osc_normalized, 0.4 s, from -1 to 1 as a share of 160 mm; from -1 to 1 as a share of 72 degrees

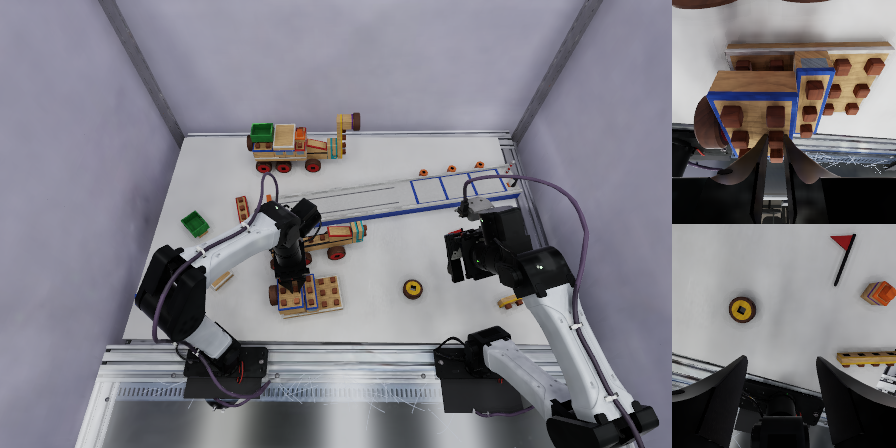R 177 -255 198, 56 15 -82, 27 -96 2, 66. L 166 137 88, -4 -1 -100, 15 -99 1, 13. Camera -173 15 960, 51 2 -86, 1 -100 -2

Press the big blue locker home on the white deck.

[0.000, 0.000, 0.000, 0.000, 0.000, 0.000, -0.58, -0.019, 0.016, -0.055, 0.006, 0.009, -0.006, 1.00]
